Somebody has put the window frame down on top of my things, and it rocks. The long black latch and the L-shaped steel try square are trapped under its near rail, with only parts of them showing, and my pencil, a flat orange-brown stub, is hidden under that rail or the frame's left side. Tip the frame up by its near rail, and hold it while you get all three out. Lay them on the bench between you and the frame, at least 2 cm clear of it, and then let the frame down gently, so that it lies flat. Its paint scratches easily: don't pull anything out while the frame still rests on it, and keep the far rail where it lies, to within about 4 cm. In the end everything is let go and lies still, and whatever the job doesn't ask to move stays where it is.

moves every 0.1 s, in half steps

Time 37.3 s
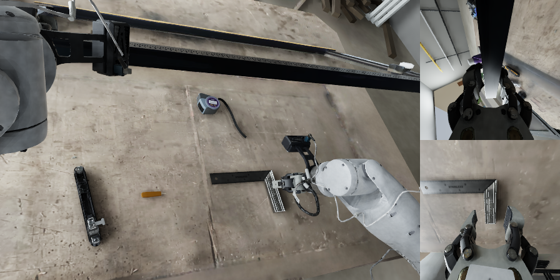C552 R615667340495594534598497522062e675612263 L463589341485558580513581443033e431590236

R495502503e500494508
Re501492506
hold
hold
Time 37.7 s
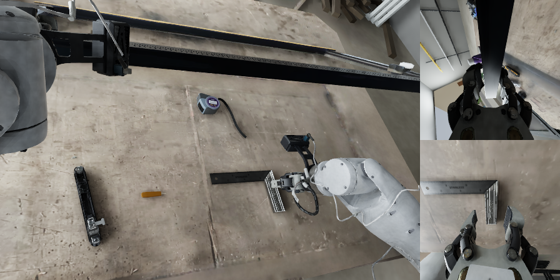C552 R615667340495594534598498522062e675611264 L463589341485558580513581443033e431590236

hold
R500522502
R499540504
R498536500
R498530500
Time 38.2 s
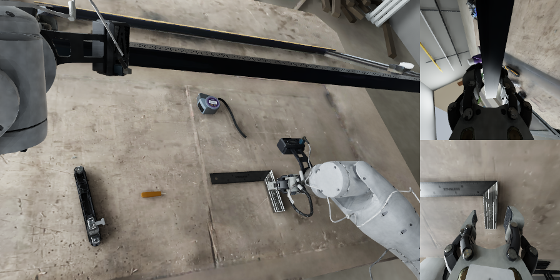C552 R615673341495594534598497522062e674613264 L463589341485558580513581443033e431590236

R498528502
R496528499
R496522499e499498506
R498518500e501496506
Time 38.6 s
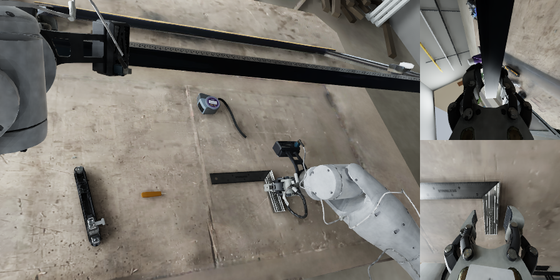C552 R614677341494594534598498522062e673614264 L463589341485558580513581443033e431590236

R502514502500502498489
R500514502500502500489
R496514501500500502493
R498514500
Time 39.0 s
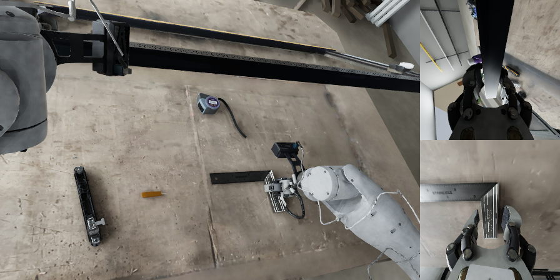C552 R615680342495594534598497521052e673615264 L463589341485558580513581443033e431590236

R496510499500500500460
R496506497500500500460
R496502497500500500460
R498502498500498500462
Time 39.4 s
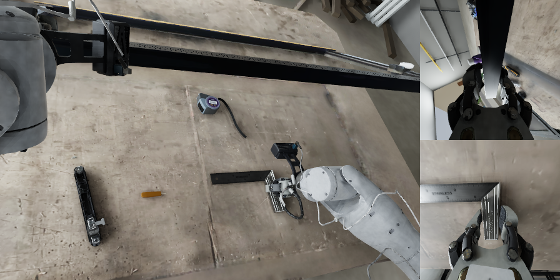C552 R615681342495594535598497521038e673615264 L463589341485558580513581443033e431590236

R498502498498498500462
R498502498498500500462
hold
hold
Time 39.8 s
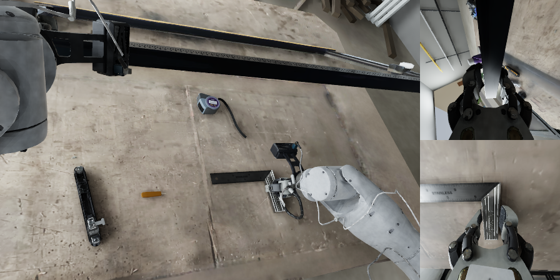C552 R615681342496594534598497521038e673615264 L463589341485558580513581443033e431590236

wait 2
R498482498
R499462496
R505450475
R513448458
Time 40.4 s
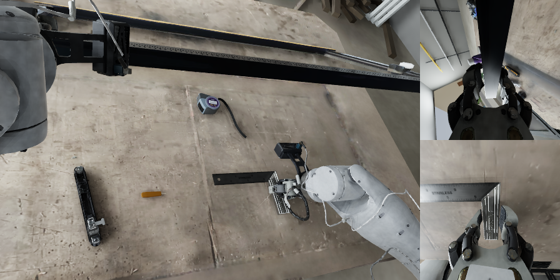C552 R615675337495594533598498520038e675611263 L463589341485558580513581443033e431590236

R511470466
R512486462
R513494444
R518496430
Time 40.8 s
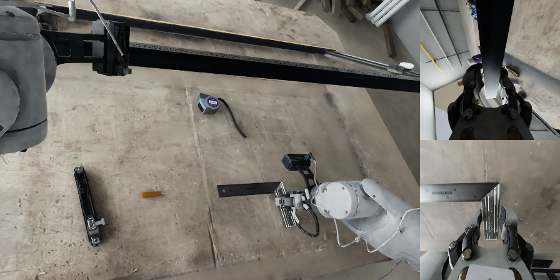C552 R617673327495594533598498520038e681600258 L463589341485558580513581443033e431590236

R518498430
R517500436
R515502444
R513502464e496408522
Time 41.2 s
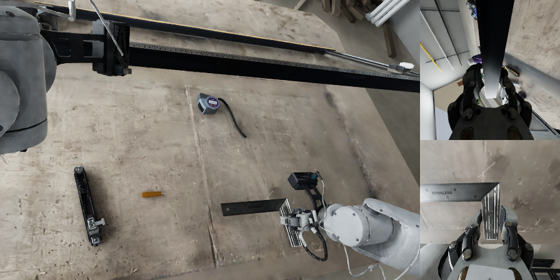C552 R620673315495594534598498520038e684581258 L463589341485558580513581443033e431590236

R509512477e496458511
R503518486
R501518486
R500516490
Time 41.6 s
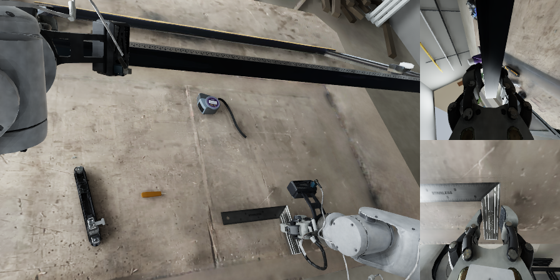C552 R621677312496594533598497521038e684578259 L463589341485558580513581443033e431590236

R500512492
R498506498
R500506502
R499508504
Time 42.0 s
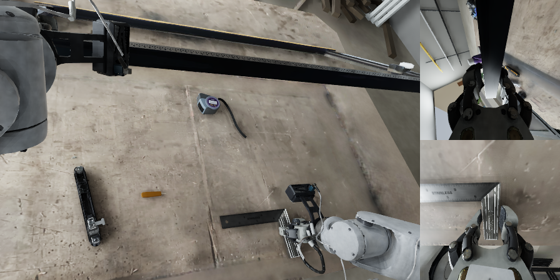C552 R621679311496594533598497521038e684579259 L463589341485558580513581443033e431590236

R499510504
R499510506
R499504504
R497500504502500500517
